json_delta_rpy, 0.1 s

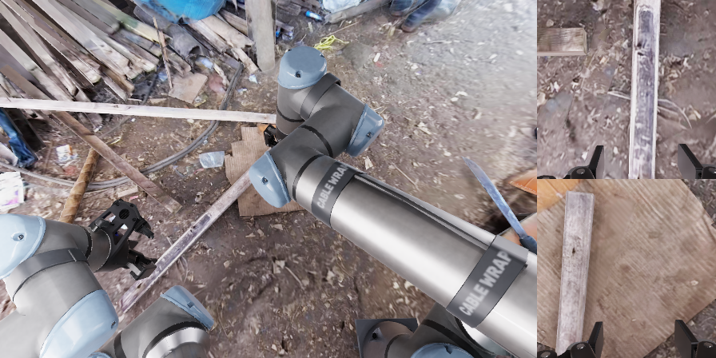R 478 -56 152, 0 0 -100, -56 -83 0, 64. L 238 297 141, 10 -7 -99, -63 -78 -1, 65. Camera 148 7 748, 42 -1 -91, -2 -100 0

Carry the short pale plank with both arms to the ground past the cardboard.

{"right": {"position": {"x": 4.9, "y": 13.8, "z": -12.0}, "rotation": {"roll": 0.0, "pitch": 0.0, "yaw": -1.1}}, "left": {"position": {"x": -1.0, "y": -0.5, "z": -6.9}, "rotation": {"roll": 0.0, "pitch": 0.0, "yaw": -0.4}}}
